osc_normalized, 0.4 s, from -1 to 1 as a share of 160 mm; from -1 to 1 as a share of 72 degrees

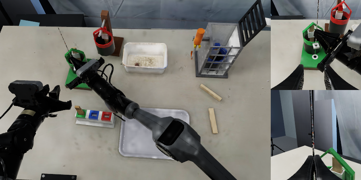R 452 276 151, 66 74 10, 75 -66 -3, 1. L 295 295 228, 87 -3 -50, -4 -100 0, 27. Camera -3 4 850, 44 5 -90, 5 -100 -3

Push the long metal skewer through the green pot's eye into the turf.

[-0.001, 0.006, -0.037, 0.000, 0.000, 0.000, 1.00, 0.000, 0.000, 0.000, 0.000, 0.000, 0.000, 0.43]
